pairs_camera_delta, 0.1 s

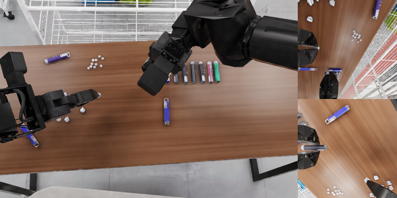R 8 -61 873, -28 30 91, -81 -58 -6, 13. L -138 -8 834, 56 -18 81, 74 -32 -59, 2. Camera 901, 5 -34 -94

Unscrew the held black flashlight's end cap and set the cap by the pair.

R: position x=+12 y=-7 z=+13 rotation rx=+4.0 ry=+1.2 rz=-8.2 grip=-13 | L: position x=-23 y=+1 z=+9 rotation rx=-1.1 ry=-3.4 rz=+2.8 grip=-2
